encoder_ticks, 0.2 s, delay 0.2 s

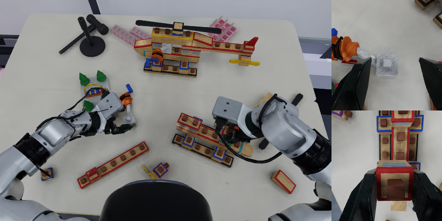R joints -79 -80 51 -22 46 73 61, 250 -154 154, 8 36 -93, 92 -38 -7, 31. L joints -61 75 -64 -6 -64 25 -27, 318 114 84, 37 -63 -68, -86 -51 1, 55. Camera 63 -5 700, 42 1 -91, 1 -100 0
1155,1136,2623,1794,2577,2879,2746,31,1354,2905,1319,1979,1317,2333,1744,55

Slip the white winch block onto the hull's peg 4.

1159,1138,2653,1782,2541,2893,2723,0,1358,2882,1304,2014,1336,2340,1754,56
